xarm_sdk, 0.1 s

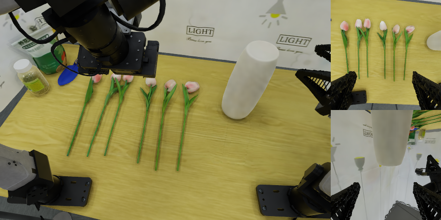R 220 -275 258, 65 75 -14, -76 66 0, 93. L 197 97 251, 40 -6 -92, -9 -100 3, 94. Camera -90 -1 544, 55 5 -84, 5 -100 -3
right.set_servo_cartesian([220.4, -275.1, 258.4, -179.6, 81.8, -130.6])
right.set_gripper_position(841)
left.set_servo_cartesian([196.9, 97.0, 251.4, 178.0, -23.5, -4.3])
left.set_gripper_position(846)

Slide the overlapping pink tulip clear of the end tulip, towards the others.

right.set_gripper_position(850)
left.set_servo_cartesian([199.7, 117.8, 269.2, 180.2, -27.0, -5.2])
left.set_gripper_position(848)
